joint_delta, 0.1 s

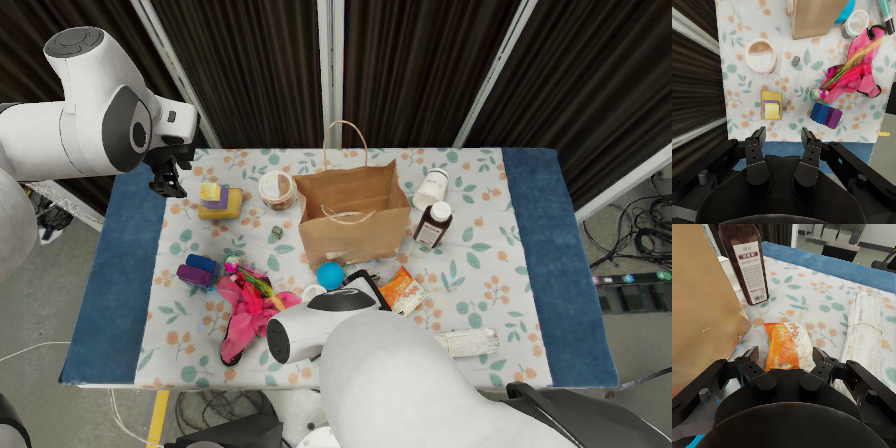R joints 57 19 -18 -144 -66 136 108, 389 -89 39, 42 -57 -71, -80 -60 1, 85. L joints 8 6 1 -122 0 128 49, 546 345 221, -1 0 -100, -99 -11 1, 55. Camera 201 -14 879, 39 6 -92, 10 -99 -2

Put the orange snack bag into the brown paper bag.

R501499494490454513516500 L500500500500500500500501
